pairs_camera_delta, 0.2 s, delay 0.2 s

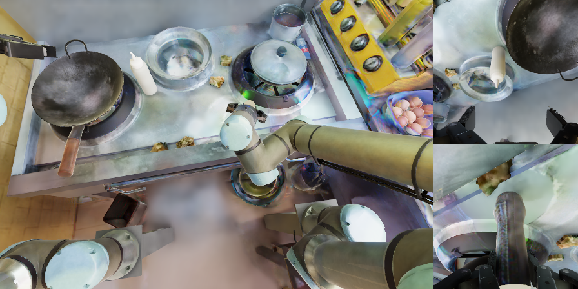R 120 -136 725, 24 -37 90, -94 -32 12, 41. L -420 -230 455, 23 -33 92, -94 -32 12, 88. Camera 774, 0 -35 -94

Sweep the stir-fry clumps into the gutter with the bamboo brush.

R: position x=-1 y=-7 z=-15 rotation rx=+0.1 ry=+0.0 rz=+0.0 grip=-40 | L: position x=+0 y=+0 z=+0
